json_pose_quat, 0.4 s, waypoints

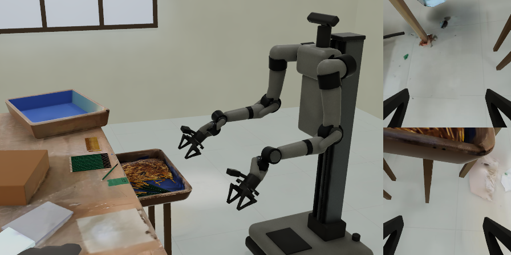R 585 -279 -170, 72 -12 -68, 0 -98 18, 89. L 586 270 -172, 72 12 -69, -3 -98 -20, 89. Base. Camera 1325 1662 716, -35 -87 -34, -93 37 0
{"right": {"position": [0.585, -0.279, -0.170], "rotation": [0.082, 0.917, 0.033, 0.390], "gripper": 0.089}, "left": {"position": [0.586, 0.270, -0.172], "rotation": [0.087, -0.916, 0.054, -0.387], "gripper": 0.089}, "base": [0.000, 0.000, 0.000]}

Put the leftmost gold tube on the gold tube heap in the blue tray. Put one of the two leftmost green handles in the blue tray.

{"right": {"position": [0.585, -0.279, -0.072]}, "left": {"position": [0.586, 0.270, -0.074]}}
